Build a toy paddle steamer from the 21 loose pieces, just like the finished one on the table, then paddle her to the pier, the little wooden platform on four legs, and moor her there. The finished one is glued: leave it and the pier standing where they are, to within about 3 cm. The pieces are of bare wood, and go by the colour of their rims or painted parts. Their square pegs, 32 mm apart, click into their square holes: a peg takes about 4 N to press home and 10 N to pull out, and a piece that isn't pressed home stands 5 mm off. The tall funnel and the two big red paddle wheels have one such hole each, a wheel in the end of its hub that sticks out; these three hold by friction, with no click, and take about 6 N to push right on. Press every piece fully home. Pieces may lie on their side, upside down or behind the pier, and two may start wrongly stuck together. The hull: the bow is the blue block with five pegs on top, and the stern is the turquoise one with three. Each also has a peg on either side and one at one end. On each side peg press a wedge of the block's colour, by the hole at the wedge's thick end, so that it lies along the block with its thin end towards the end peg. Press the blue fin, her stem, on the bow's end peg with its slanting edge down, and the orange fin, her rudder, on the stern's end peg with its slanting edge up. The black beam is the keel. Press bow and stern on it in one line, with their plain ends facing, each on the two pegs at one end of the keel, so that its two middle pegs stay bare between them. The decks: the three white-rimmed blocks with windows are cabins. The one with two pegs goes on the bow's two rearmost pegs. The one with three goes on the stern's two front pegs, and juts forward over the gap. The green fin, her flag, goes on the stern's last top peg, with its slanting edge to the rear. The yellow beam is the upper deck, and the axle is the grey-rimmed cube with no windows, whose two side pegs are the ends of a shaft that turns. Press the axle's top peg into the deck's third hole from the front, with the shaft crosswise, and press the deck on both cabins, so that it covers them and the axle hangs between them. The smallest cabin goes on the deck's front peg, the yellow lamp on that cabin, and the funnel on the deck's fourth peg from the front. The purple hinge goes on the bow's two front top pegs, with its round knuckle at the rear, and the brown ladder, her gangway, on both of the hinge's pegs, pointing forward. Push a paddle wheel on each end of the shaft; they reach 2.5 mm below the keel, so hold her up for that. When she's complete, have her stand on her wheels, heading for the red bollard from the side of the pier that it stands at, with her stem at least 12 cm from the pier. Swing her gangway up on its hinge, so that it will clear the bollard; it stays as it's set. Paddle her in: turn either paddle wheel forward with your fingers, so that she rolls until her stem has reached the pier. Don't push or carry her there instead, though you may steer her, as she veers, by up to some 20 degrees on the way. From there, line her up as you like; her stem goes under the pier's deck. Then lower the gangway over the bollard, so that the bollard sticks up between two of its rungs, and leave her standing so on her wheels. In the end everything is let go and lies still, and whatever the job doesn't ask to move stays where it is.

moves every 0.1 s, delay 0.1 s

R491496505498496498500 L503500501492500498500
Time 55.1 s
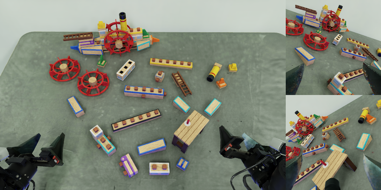C555 R559633314476531592584554504088 L436635310527525593590459485088

R483493511496493495500 L505499501484501496500
R472489518495489492500 L508499503477500494500
R466487523495488490500 L511501504472500493500
R456491526496486488485 L513504507468499493500
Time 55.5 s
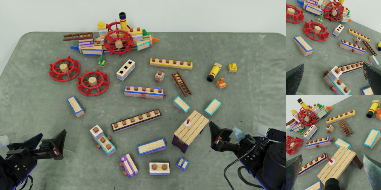C555 R549631319466542584587548511088 L439634311531546583587451495088

R450495527496485487485 L512506509467497494500
R444501525497485486490 L514509511466496495487
R441505523498485487500 L515510512466495496487
R438512518499485487500 L516514513466494497474
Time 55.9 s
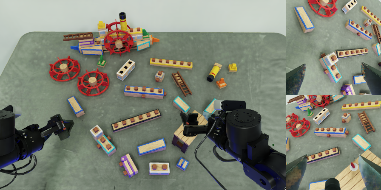C555 R527632328457554572590534528073 L444635316531575558584449521076

R437516515499486487500 L517516512467493498480
R436520509500486488500 L518520512467492500484
R437524504501486488500 L518522512466492501493
R439528498502487489500 L518527511467491503500
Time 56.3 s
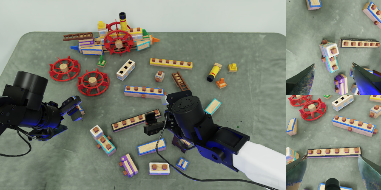C555 R502641330454564562587520545073 L450641323528593525580463547052

R440530495502487489500 L517529509467491505500
R442532491502488489500 L516531505470491506500
R444534487502488490500 L514531503472492507500
R452535484503489491500 L510529499479494506500
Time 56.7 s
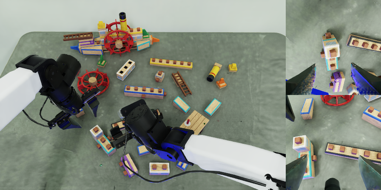C555 R479654326453570554580508560073 L457652328521597492576489565052

R458534484503490492500 L507528497485495505500
R469530490503494494500 L503516496491497503500
R478527495502496496500 L502507497495499502500
R490516500502498498500 L500501497
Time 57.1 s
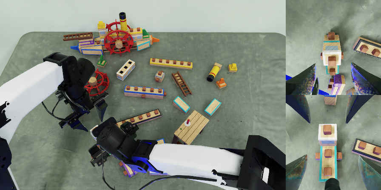C555 R466666320453573550573500568073 L458659328518597482573499568052

R496506502 L500502496
R499500503 L500503496
R500501503 L500503496
R500501502 L500502497
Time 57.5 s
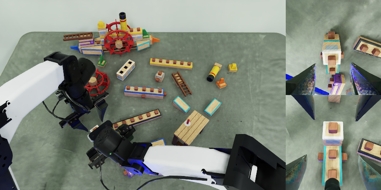C555 R466667320453573550572499569073 L459659328518596480573501568052

R500501502 L500501498
R500502502
hold
hold
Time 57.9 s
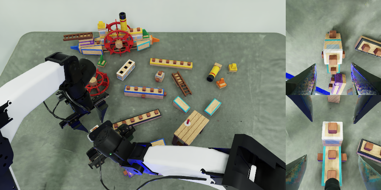C555 R466668320453572551573499569073 L459659327517596479573501568052

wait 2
R498507502 L500509499501499500500
R496513504500501501500 L500517499
R497513504 L501515500
R497511503 L501512502
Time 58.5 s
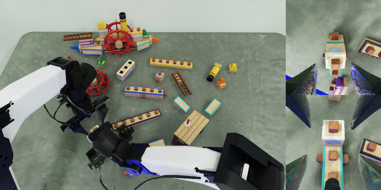C555 R464671321453572551573499569073 L459664326517596479573502569052

R498510503 L501512501
R498510502 L501511501
R499509502 L501510502
R499508502 L501509502
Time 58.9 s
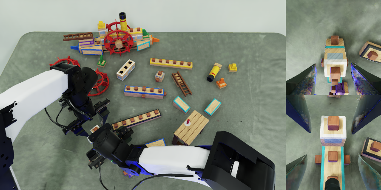C555 R464674322453572551573499568073 L459667326517596480573502569052

R499508502 L501508501
R499508501 L501508501
R499507501 L500507501
R499504500499499500460 L500505501501500499460
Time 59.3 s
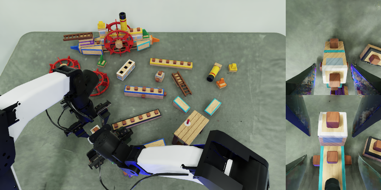C555 R463677323453572552573499568073 L459670326517596480573501569052

R500502500499499500460 L500502501501500499460
R499501499499499500460 L500501501501500500462
R500501499499500500460 L499500501501500500469
R500501499499500500460 L500500501501500500469
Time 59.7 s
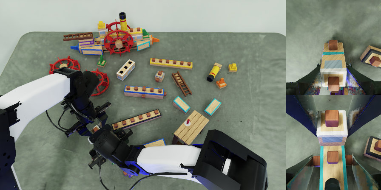C555 R463678323453572551573499568054 L459671326518596480573501569031

R500501499500500500460 L500500501500500500469
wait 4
R503506498499500499490
R505509497498499497490 L500499500
R505510496497499497490
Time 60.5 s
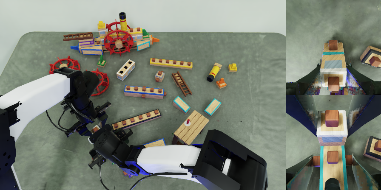C555 R463678323453572551573499568054 L459671326518596480572501569031

R507513495497499496490 L500498500
R508515494496499495490 L500497500
R509517493496499494490 L501496500501500499490
R509517493496499494490 L501496500
R509516493496499494490 L501496500
R509516493496499494490 L501495500
R509516493496499494490 L502494500
R510516493496499494490 L502493500
R510516492496499494490 L502492500
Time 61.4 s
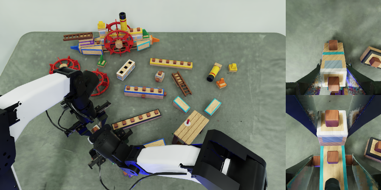C555 R463677323453571551573499568054 L459671326517597480572501569031

R509515493496499495490 L503491500501500498490
R509515493496499495490 L503491500
R509515493496499495490 L503492499
R509515493496499495490 L503492499
R509515493496499495490 L503492499
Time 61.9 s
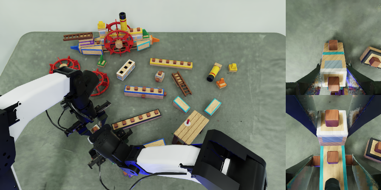C555 R462677323452571552573500568054 L459670327517597481573501569031

R509515492496499494490 L503494499
R510516492495499494490 L504495499
R511517492495499494490 L504496499
R511517491495499494490 L503497498
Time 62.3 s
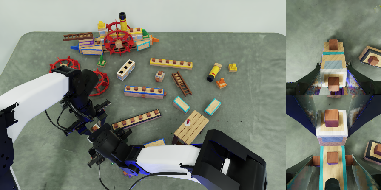C555 R462676324452570552573500568054 L459669327517597482572500569031

R511518491495499493490 L503498498
R510518491495499493490 L503499499
R511519491495498493490 L503499498
R511519491495498493490 L503500498
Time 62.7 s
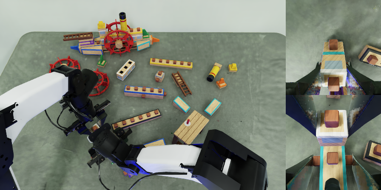C555 R462676324452570552573500568054 L459669327517597482572500569031

R510519491495499494490 L503500498
R510519491495499494490 L503500499
R511519491495499494490 L503499499
R510518491495498493490 L503499499
R510519491495498493490 L502500499
R510519491495498494490 L502500499
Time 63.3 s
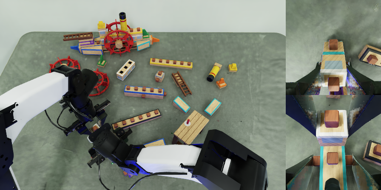C555 R462676324452570552573499568054 L459669327517597482572500569031

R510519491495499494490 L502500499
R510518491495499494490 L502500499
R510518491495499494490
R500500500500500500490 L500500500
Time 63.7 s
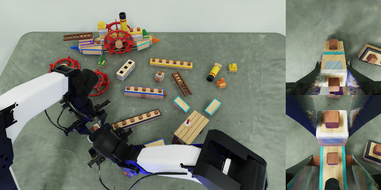C555 R462676324452570552574500568054 L459669327518597482572500569031

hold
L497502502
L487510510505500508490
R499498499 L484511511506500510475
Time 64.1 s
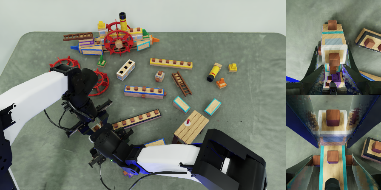C555 R463678324453571552574499567054 L464666324528594478572495569005

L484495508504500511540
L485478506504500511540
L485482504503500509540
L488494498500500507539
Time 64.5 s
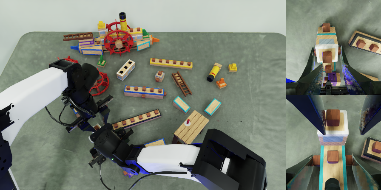C555 R463678324453571552574499567054 L462660328523596483572495569043

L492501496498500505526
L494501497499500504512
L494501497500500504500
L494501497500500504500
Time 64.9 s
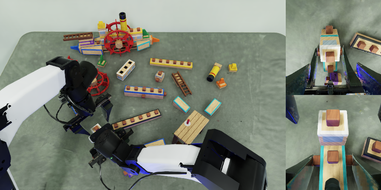C555 R463678324453571552574499567054 L461661327521596482572497569069

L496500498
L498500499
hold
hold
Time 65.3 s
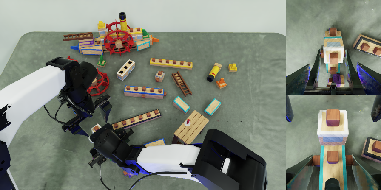C555 R463678324453571552574499567054 L460661327519597482572499569069

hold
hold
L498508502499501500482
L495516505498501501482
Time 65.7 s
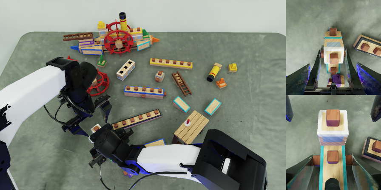C555 R463678324453571552574499567054 L460661327519597482572499569062

L496523505498501501490
L499523502
L501518501
L501514501
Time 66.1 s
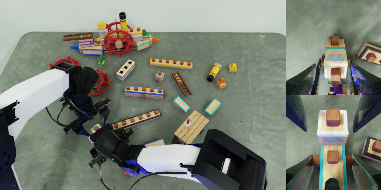C555 R463678324453571552574499567054 L459668327517596479572502569052

L501508501501500499460
L501504501501500499460
L501502502501500499461
L500501501500501500469
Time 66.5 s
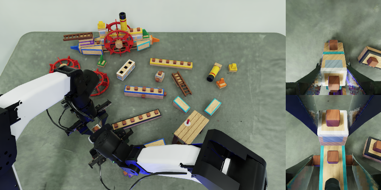C555 R463678323453571552573499568054 L459671327518596480572501569031

L500501501500501500470
L500501500500500500470
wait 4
R503505499499500498490
R505510497498500497490 L500500501
R506511497498500497490
R507513496497500496490 L500498500
R508515495497500495490 L501497501
R509517494496499494490 L501496501500500499490
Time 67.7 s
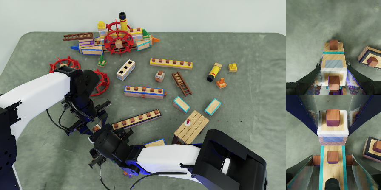C555 R463678323453571552574499568054 L459671327518596480572501569031

R510517494496499494490 L501496501
R509517494496500494490 L501495501
R508516494497499495490 L501494501
R509516495497499495490 L502493501
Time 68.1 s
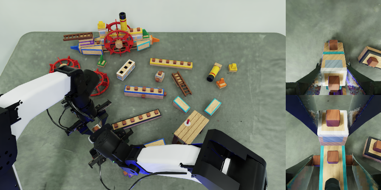C555 R463678323453572552574500568054 L459671327518596480572501569031

R509516495497500495490 L502492501501500498490
R509516494497499494490 L502490501
R508515494497499495490 L502490501
R509515495497500495490 L502490501
R508515495497500495490 L502490501
R509515495497499494490 L502490500
R508514495497499495490 L502490500
R508515494497500495490 L502490501
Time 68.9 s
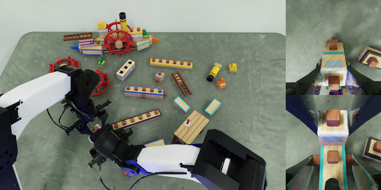C555 R463677324453571552574500568054 L459670327517596480572501569031

R509515494496500495490 L503492500
R510516494496499494490 L503494499
R510517492496499494490 L503495499
R510518492496499494490 L504496499
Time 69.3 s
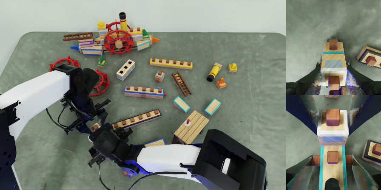C555 R462676324452570553574500567054 L459669328517597481573501569031

R510519492495499493490 L504497498
R511519492495499493490 L504498498
R511520491495499493490 L504499498
R511520491495499493490 L504499498
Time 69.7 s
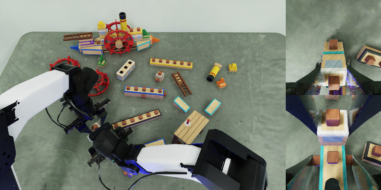C555 R462676324452570553574500567054 L459669328517597481573500569031

R511520492495499493490 L504499498
R511520491495499493490 L504499498
R511520491495499493490 L504499498
R511520491495499493490 L503499498
R511520492495499493490 L503499498
R511520492495499493490 L503499498
R511520491495499493490 L503499498
R510520491495498494490 L503500499
R510520491495498494490 L502500499
R510520491495499494490 L502500499
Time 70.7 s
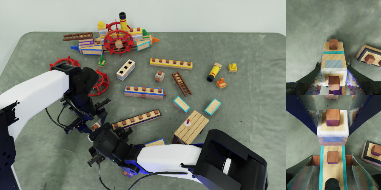C555 R463676324453570553574499567054 L459668328518596481573500568031

R509520491495499494490
R509520492495499494490
R509520492495498494490
R509519492495498494490
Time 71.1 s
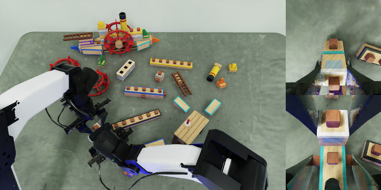C555 R463676324453570553574499567054 L460668327519596480573500568031

R509519491495498494490
R509519491495499494490
R509519491495499494490
R509519491495499494490
R509519492495499494490
R509519492495499494490
R509519492495499494490
R500500500500500500490 L500500500
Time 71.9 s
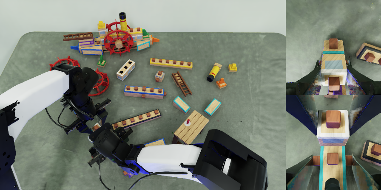C555 R463676324453570553574498567054 L460668327519596480573499569031

hold
R501502499
R500503499
R500503499
R506515493496499496490 L498505500
R510524488493498494490 L498508500499500501490
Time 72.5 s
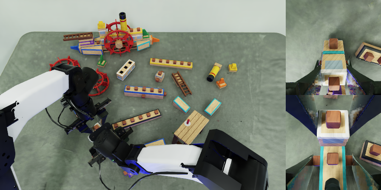C555 R463676324454571553574498567054 L460668327520596481573499569031

R512528486492498492490 L497508501
R514532484491497491490 L497509501
R515534482490497490490 L497510500499500502490
R518537481490497489490 L497506500
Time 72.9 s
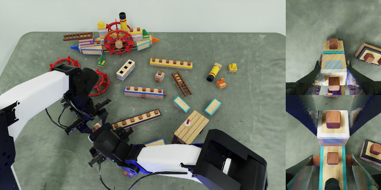C555 R463677324454571553574498567054 L460669328520596481572499569031

R519538479489497488490 L498502500
R520539479489497488490 L498501500
R520539479489497488490 L498499500
R520538479489497488490 L498497500
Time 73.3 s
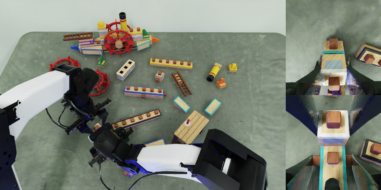C555 R463677324454571553574498567054 L460669328520596480572499569031

R520538479489497488490 L498496500500500501490
R520538479489497488490 L499494500
R520538479489497488490 L499492500
R520538479489497488490 L499491500
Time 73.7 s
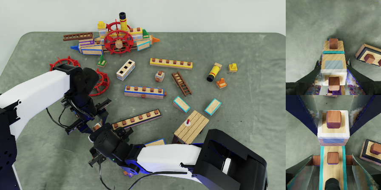C555 R463677324453571553574498567054 L460669327519596480572500569031

R520539479489497488490 L499492500
R520539479489497488490 L499493500
R520539479489497488490 L499494501
R520539479489497488490 L499494501
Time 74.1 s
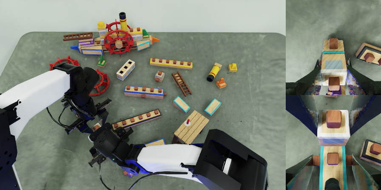C555 R463676324453571553574498567054 L460668327519596479572501569031

R520540479489497488490 L499495501
R521540479489497487490 L499496501
R521541479489497487490 L499497501
R522541479488497487490 L499498501
